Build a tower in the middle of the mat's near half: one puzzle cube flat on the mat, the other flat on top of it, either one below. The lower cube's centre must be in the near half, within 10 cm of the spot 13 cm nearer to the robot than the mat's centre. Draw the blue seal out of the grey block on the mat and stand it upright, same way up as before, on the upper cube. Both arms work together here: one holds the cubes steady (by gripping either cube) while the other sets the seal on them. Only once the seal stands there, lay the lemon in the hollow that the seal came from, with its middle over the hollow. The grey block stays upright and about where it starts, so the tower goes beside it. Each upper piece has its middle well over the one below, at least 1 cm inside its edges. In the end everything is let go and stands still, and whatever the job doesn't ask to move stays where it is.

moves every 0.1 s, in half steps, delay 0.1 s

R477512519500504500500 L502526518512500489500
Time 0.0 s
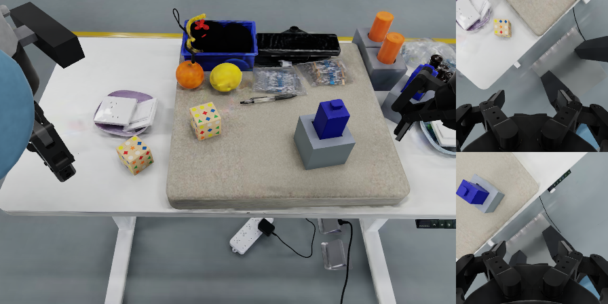C554 R570585314501600502574501433085 L445588316501600498572498431085

R457524537500508500500 L503550539521500479500
R423544564500512500500 L503590565537502465500
R407554576498514502500 L503606579544502456500
R391564588498516502500 L502624589551502450500
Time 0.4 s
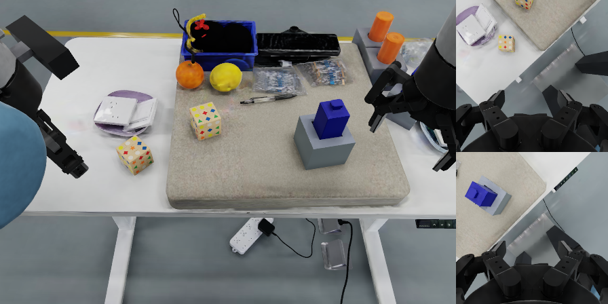C554 R561590321501600503570501429085 L446598325515598513572498430085

R391564588498518502500 L504622591551502448500
R389564588498518500500 L505618585549502452500
R428542557498512500500 L503582555533502468500
R428542557498510500500 L501576551528502471500
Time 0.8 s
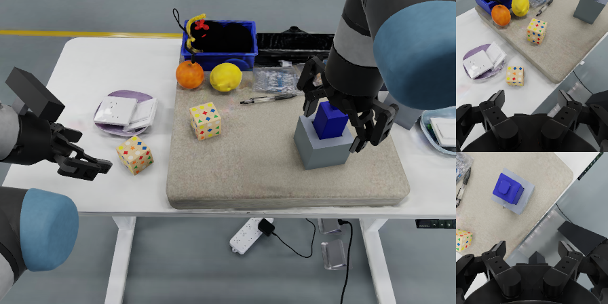C554 R543600337501600502562501422085 L447618341543580542570499429085

R461522531 L499552534521502481500
R430540557498510500500 L500578548528502470500
R421544564500514500500 L503574551530502470500
R428542557500512502500 L500568542524500473500
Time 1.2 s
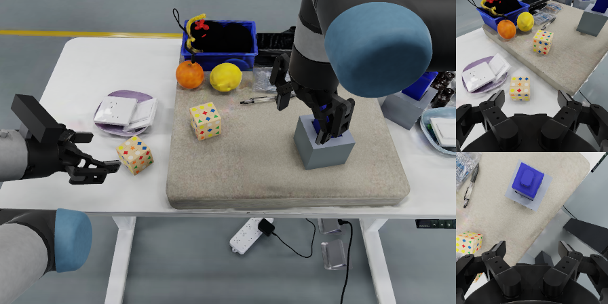C554 R535605344501600501559501419085 L447627348553567552569500428085

R428542557500512502500 L500552530514500484500
R421544564498512502500 L499538524510500489500
R389562590498516500500 L500534518507500493500
R391562590498516500500 L499516506
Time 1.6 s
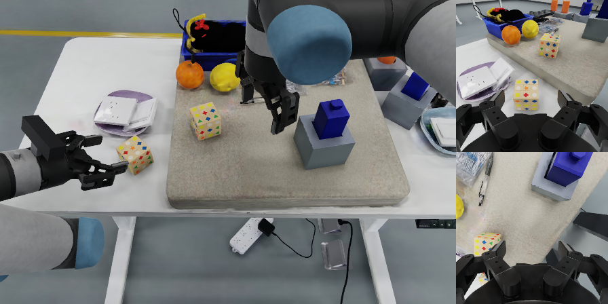C554 R518614358500600501551501414085 L447639356562551559569500428085

R398560583498516500500
R407554574498516500500
R430542555498510500500
R446532543
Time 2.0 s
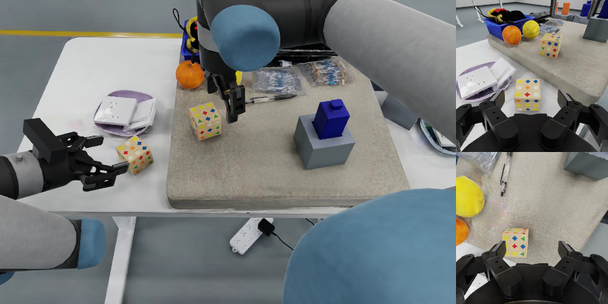C554 R500624373500600500542500409085 L447640356562550560569500428085

R473518521
R487510506
R499504496
R499504496
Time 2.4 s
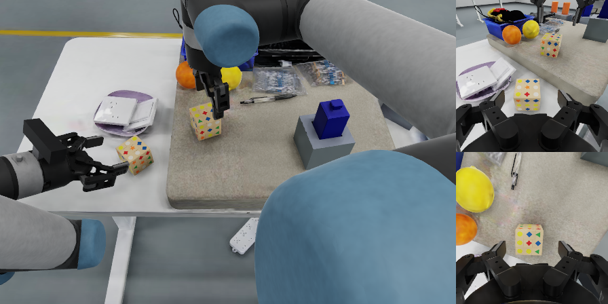C554 R495627377500600500541500409085 L447640356562550560569500428085

R499504496
R499504496
R498502498
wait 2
R490510501500504500493 L499508510
R481520506500508500493 L495514520
R483542506500508500493 L504530527
R491558505 L514540528
R498562500 L527552528
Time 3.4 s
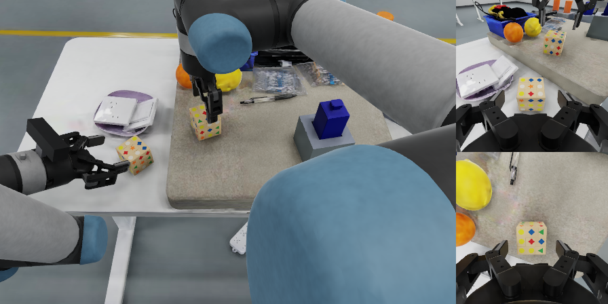C554 R493631378500600500538500407078 L447643359562550560569500428085

R498556500 L529552528
R500540500 L527546524
R500530500 L521538521
R500516500 L516526516
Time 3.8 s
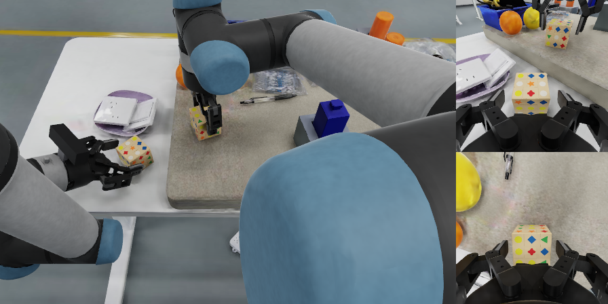C554 R493640378500600500537500407078 L452652363562550560569500428085

R500508500 L513518512
R500502500500500500460 L507508507
R500500500500500500460 L503502504
R500500500500500500460 L502498502500500500460
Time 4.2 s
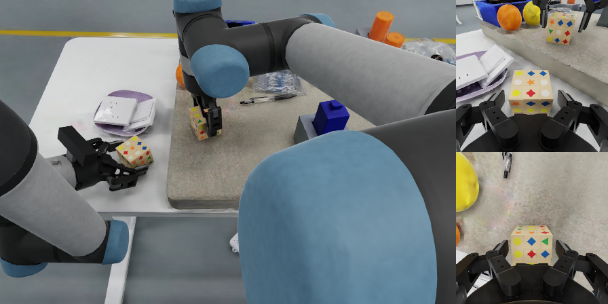C554 R493641378500600500537500407069 L453655365562550560569500428085

R500500500500500500460 L502498500500500500460
R500500500500500500460 L502498502500500500460
R500500500500500500460 L502498502502500500460
R500500500500500500460 L502498502502500500460
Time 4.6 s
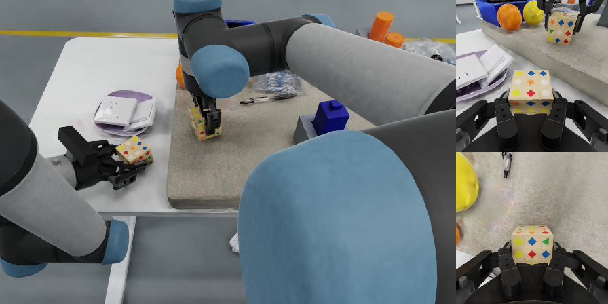C554 R493641378500600500537500407052 L453655365562550560569499428054

L500498500500500500460
L500500500500500500460
L500500500500500500460
hold
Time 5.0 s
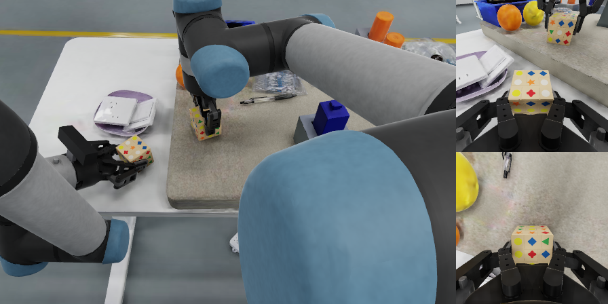C554 R493641378500600500537500407052 L453655365562550560569499428052

hold
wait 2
R502468500 L500468500500504500490
R504438501500502500490 L500438498500508500490
R532422488500504500490 L517394492500522500490
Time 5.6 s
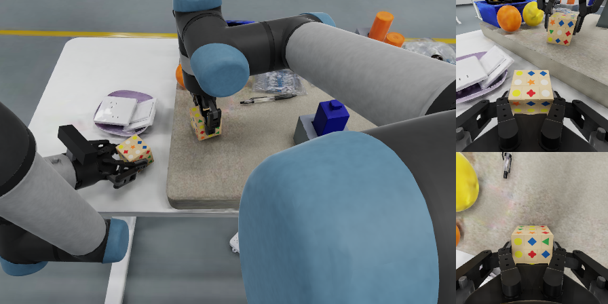C554 R493639378500600500537499407052 L453653365563550559569499427052

R562430476502506500490 L534376486502534500490
R607458456502508500490 L572378471502544500490
R628484447502508500490 L598396461502546500490
R622520448500508500490 L611424454500542500490
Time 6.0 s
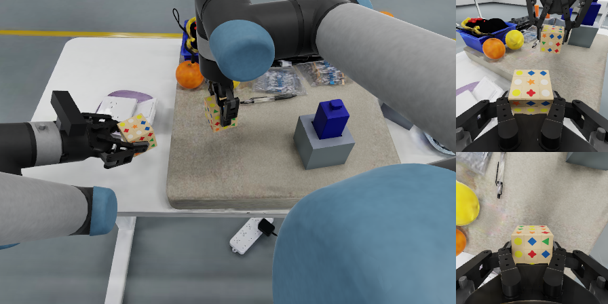C554 R504629372500600500534500406052 L462633362574550545552499415052

R598538459500506500490 L604436460502538498490
R555554479 L583456469502526498490
R527556492502504500490 L564466476502520500490
R506542501 L532482488500508500490
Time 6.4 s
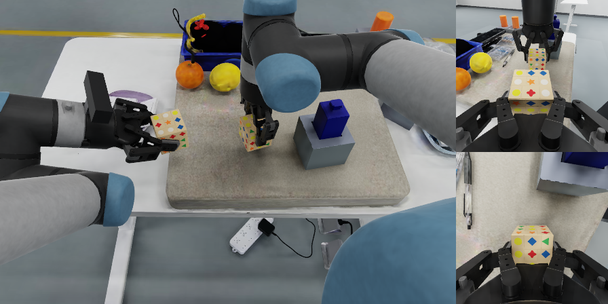C554 R520637366500600499531499405052 L479623355582550528533500406052

R504528499 L515490494
R504510501 L502498500
R504506501
R504502501
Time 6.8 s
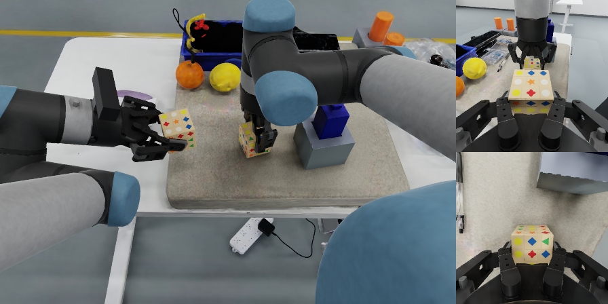C554 R520641365500600500530500405052 L482621354583550526531500405052

R504500501
R504500501
R504500501
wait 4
R502500500500500500520
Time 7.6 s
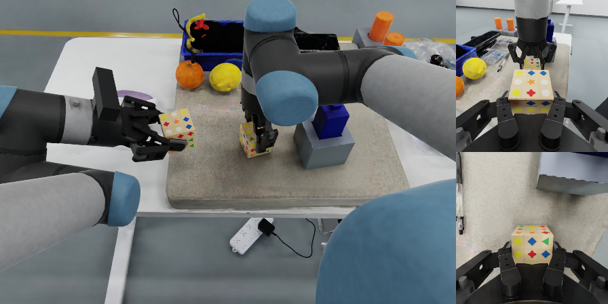C554 R520641365500600500530500405052 L482621354583550526530500405052

R500498500500500500520
R500498500500500500520
R500496500500500500514
R500470502
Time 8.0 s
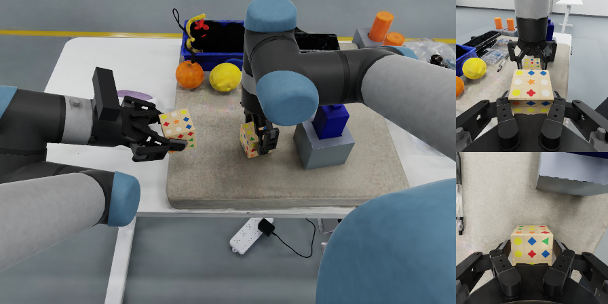C554 R520641365500600500530500405071 L482621354583550526530500405052

R500444502
R510406501500502500500 L529500508
R518388498500506500500 L556500518
R549378495500510500500 L601500532
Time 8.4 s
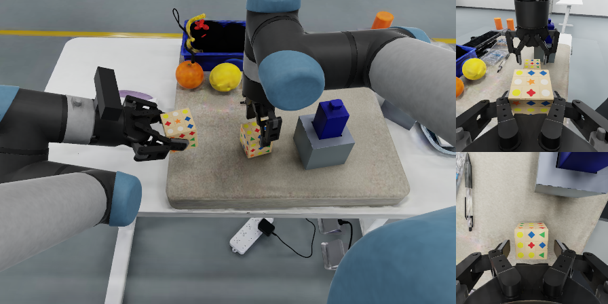C554 R521631365500600499529499404072 L484621355583550526530500405052

R572386492502512500500 L622500539
R598402489502514500500 L639502543
R606414490502514500500 L639502543
R606438492500512500500 L616510536
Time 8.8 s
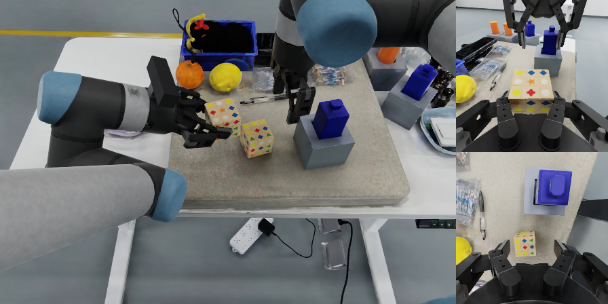C554 R534613363500600499522499402072 L506621361583550526530500405052

R600454493502510500500 L595518529
R577474494502506500500 L548528515
R561480496502504500500 L523532507
R531490498 L502528500
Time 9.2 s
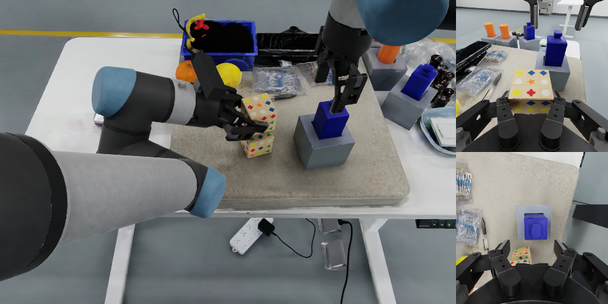C554 R551605362500600500516500401072 L521624366583550526530500405052

R512494500 L502524500
R500496500 L500512498
R500496500 L500508498
R500496500
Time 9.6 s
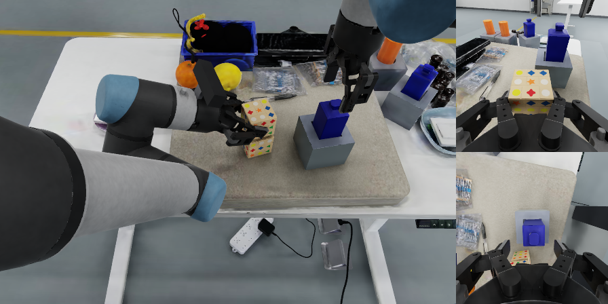C554 R554605362500600500516500401072 L521627366583550526530500405052

R498496500
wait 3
R502512498
R504528497500496500500
R507550495 L500502500
R507562495
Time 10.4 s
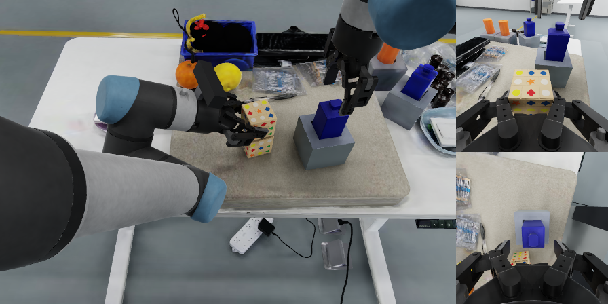C554 R554607362500600500517500401072 L521628366583550526530500405052

R504562497
R502556498
R500540500
R500532498
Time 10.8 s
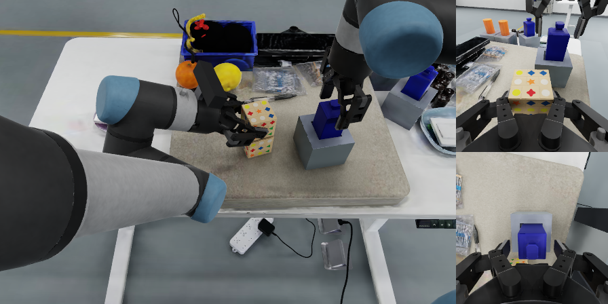C554 R555616361500600501518501402072 L521628366583550526530500405052

R500518498
R500512498
R500508498498498500460
R500506498498498500460
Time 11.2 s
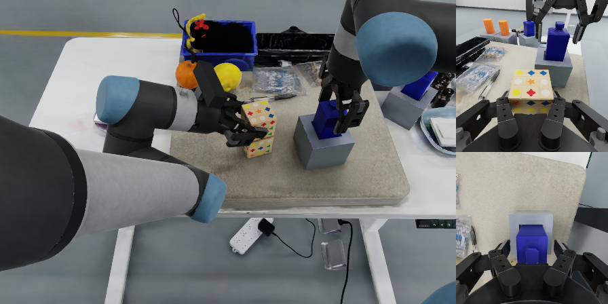C554 R555618361500600501518501402071 L521628366583550526530500405052

R500506500498498500460
R500506500498500500460
R500504500500500500460
R500502500500500500460
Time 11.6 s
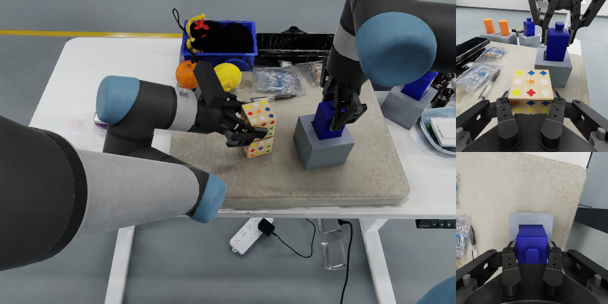C554 R555619361500600500518500402042 L521628366583550526530500405052

R500502498500500500460
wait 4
R500498498
R500494498 L500502500
R500480498
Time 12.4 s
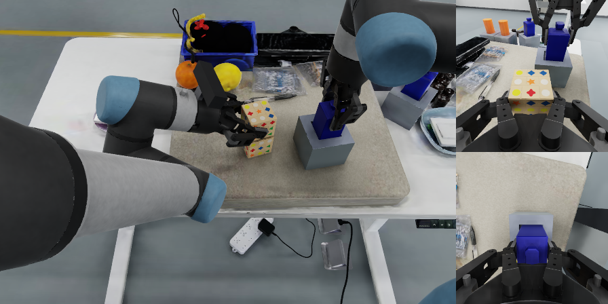C554 R555618361500600500518500402042 L521628366583550526530500405052

R502470500 L500504500
R500442502
R500422502500498500490
R467412506500494500490
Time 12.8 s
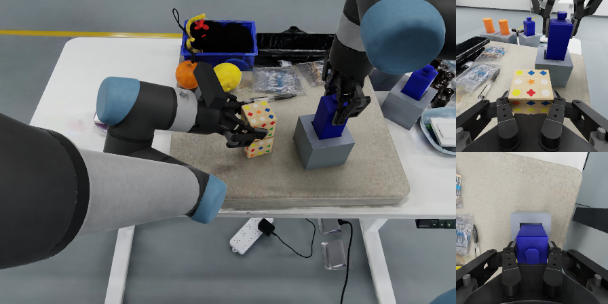C554 R554612361500600500518500402042 L521628366583550526530500405052

R436420508500490500490
R387440515502488500490
R364458518502488500490
R358484519500488500490
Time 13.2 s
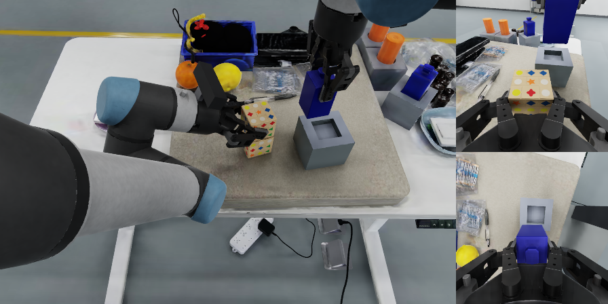C554 R542600363500600500524500403042 L521628366583550526530500405052

R371498517500490500490
R416526511500492500490
R451546507
R486546502
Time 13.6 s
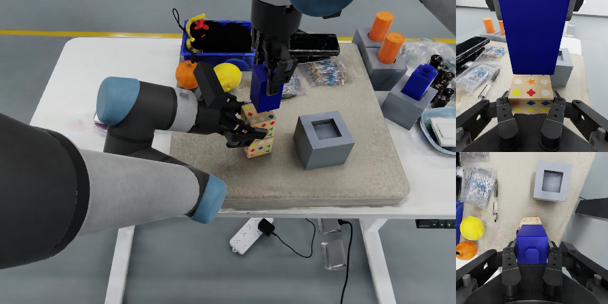C554 R521600365500600500529500404042 L521628366583550526530500405052

R494532501
R498514500
R498508500
hold
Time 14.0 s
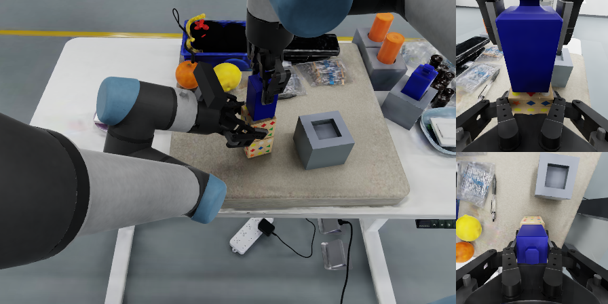C554 R520605366500600500529500404042 L521628366583550526530500405052

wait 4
L500504500
L500506500
L500506500
L500500500
hold
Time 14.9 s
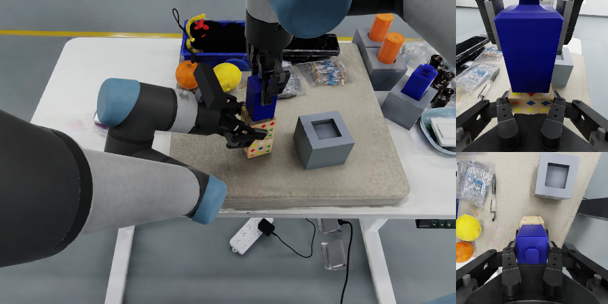C554 R520606366500600500530500404042 L521629366583550526530500405052

hold
hold
R502502500
R502504500
R500506500
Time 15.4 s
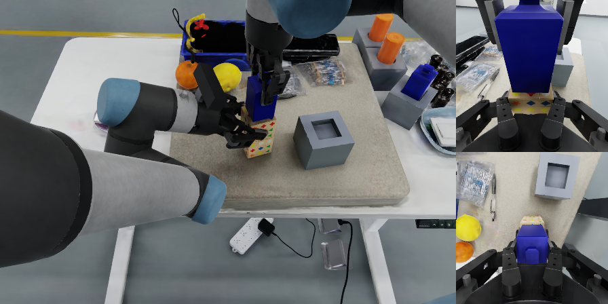C554 R520606366500600500530500404042 L521629366583550526530500405052

R500506500
R502504500
R500500500
hold
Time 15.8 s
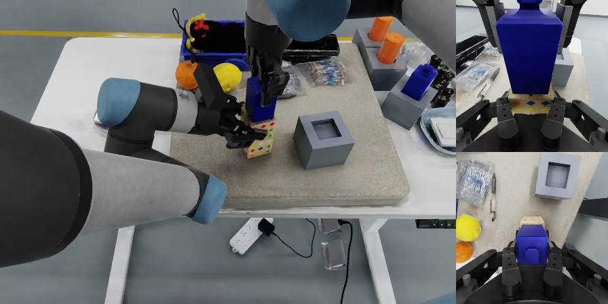C554 R520607366500600500530500405042 L521629366583550526530500405052

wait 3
R502498500500500500540
R502498500500500500540
R502496500500500500540
R502496500500500500536
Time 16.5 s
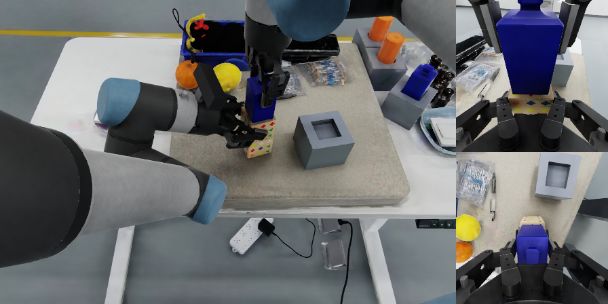C554 R520607366500600500530500405055 L521629366583550526530500405052

R502484500500500500524
R502472502500500500512
R502448502
R500434502
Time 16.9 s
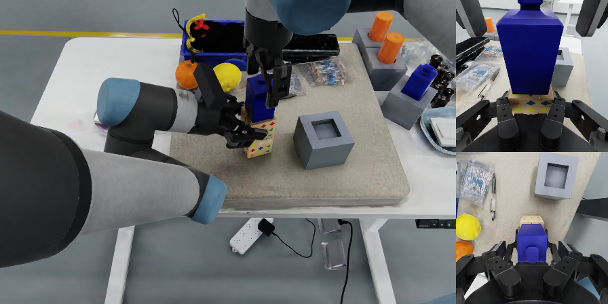C554 R520604365500600499530499405085 L521629366583550526530500405052

R502418512505492505500 L500500500500500500526
R503410523507482511500 L500500500500500500526
R508432562510470515500 L498500500500500500526
R510456594509466519500 L498500500500500500521
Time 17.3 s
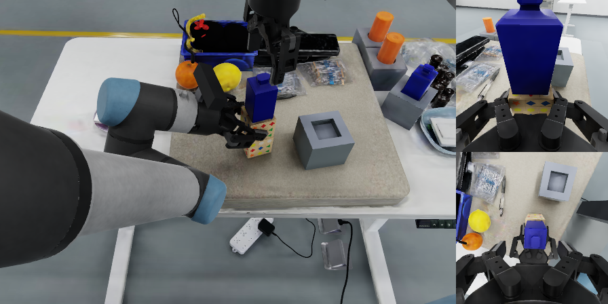C554 R520591368496600501537503407085 L521629366583550526530500405062

R505506624511460522500 L475494493500500500510
R499532629511458524500 L452488485
R486572619513456524500 L415478472500496500500
R478590606513456524500 L398472466500494500500
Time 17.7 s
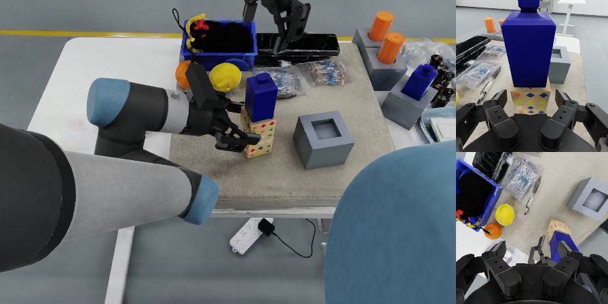C554 R520593389482598505557514419085 L516627364583550526530500405078

R468608589513456524500 L392462449500482500500
R465614580513454524500 L401454438500472500500
R469606568511458522500 L418452432500468500500
R472596559509464519500 L430456438500470500500
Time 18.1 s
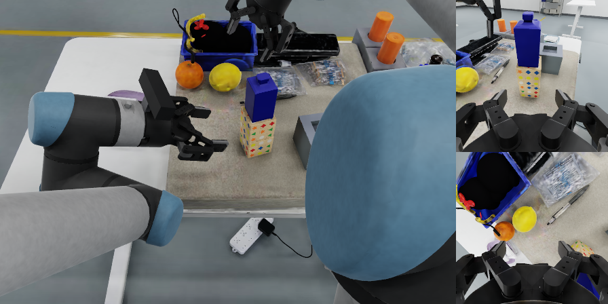C554 R514612404466594505574530440085 L498620355579550536541500409078

R482572544506476513500 L450468453500478500500
R488556533505486509500 L463476463500484500500
R498526518503494504500 L480488483500492500500
R501510510 L491496491
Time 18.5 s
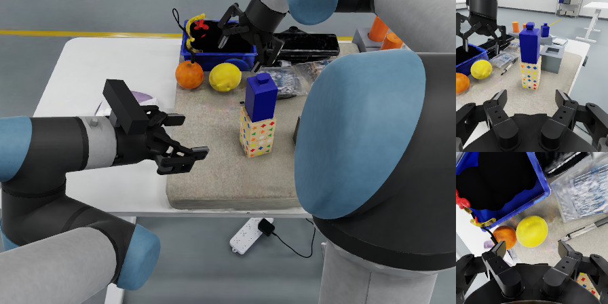C554 R510625411458591502579538452085 L490614347574549546552500415078

R503496504 L498504500
R504498503 L498504500
R504498503 L498504502
R502498502 L498504500
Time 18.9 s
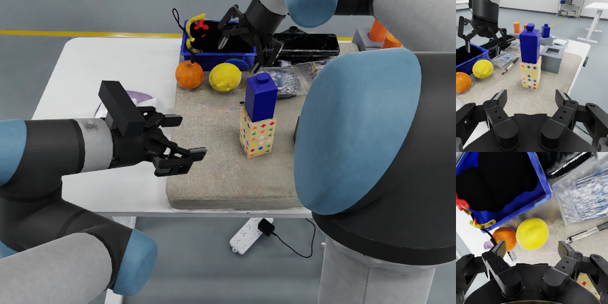C554 R510626412457590503579539453085 L489614346574549546553500415078

hold
hold
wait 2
R499498506490498499500
R499498510480496497500
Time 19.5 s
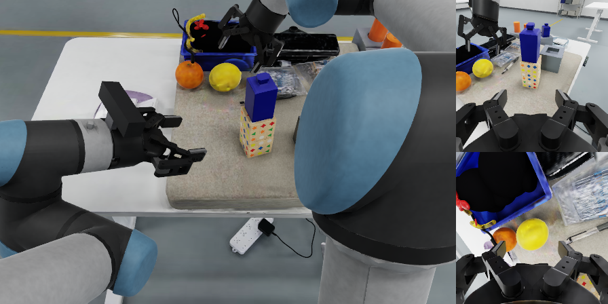C554 R510626412457590502579539453085 L489614346574549546553500415078

R498500512476494497500
R497502510478494497500
R495502505488496498500
R496502501494498499500
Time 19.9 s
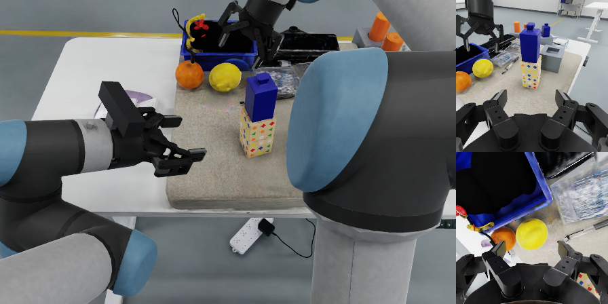C554 R511625414459591489581531451085 L489614346574549546553500415078

R496502497
R496500497
R496500499
R496502497
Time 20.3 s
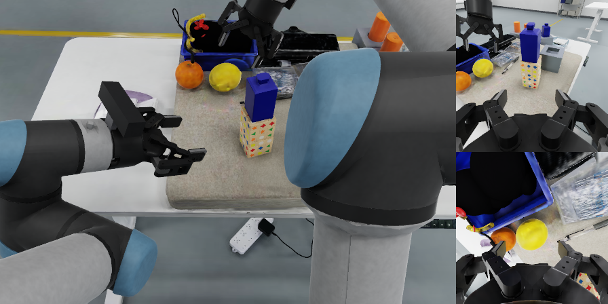C554 R510626414459590488581530450085 L489614346574549546553500415078

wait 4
R498500498500504500500
R499500496500508500500
R498498498500508500500
hold
hold
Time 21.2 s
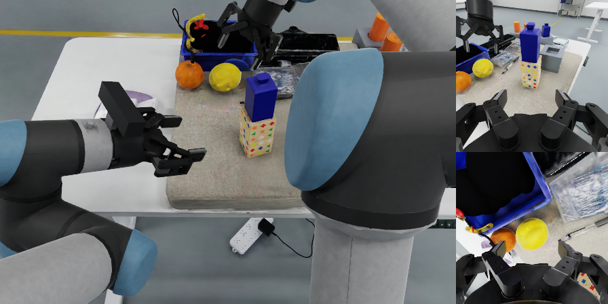C554 R510626414459590489580530448085 L489614346574549546553500415078

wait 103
R498500500
hold
hold
hold
hold
hold
hold
hold
hold
hold
hold
hold
hold
hold
hold
hold
hold
hold
hold
hold
hold
hold
hold
hold
hold
hold
hold
hold
hold
hold
hold
hold
hold
hold
hold
hold
hold
hold
hold
hold
hold
hold
hold
hold
hold
hold
hold
hold
hold
hold
hold
hold
hold
hold
hold
hold
hold
hold
hold
hold
hold
hold
hold
hold
hold
hold
hold
hold
R498500500
R498500500
hold
R500500502
R500500502
R500502500
hold
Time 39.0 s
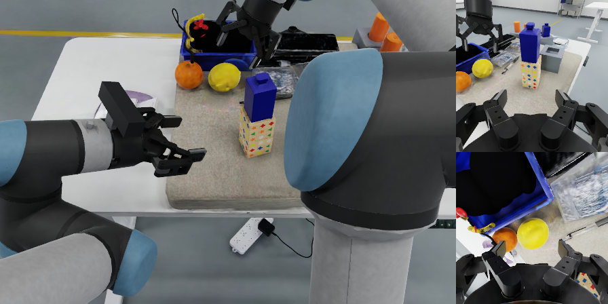C554 R509625414459590490580530448085 L489614346574549546553500415078

hold
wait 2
R502502498
R502504498
R502504498
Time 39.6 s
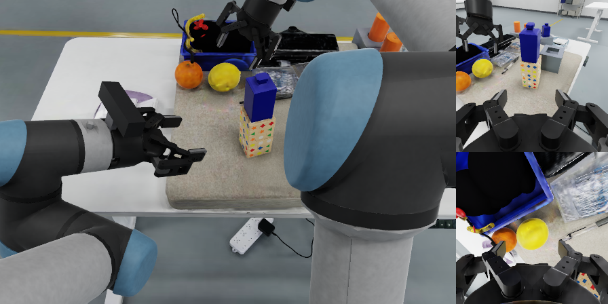C554 R509626414459590489580530447085 L489614346574549546553500415078

hold
hold
hold
R500500500
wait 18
R500500500500504498500
R500500498500508498500
R500500498500506500500
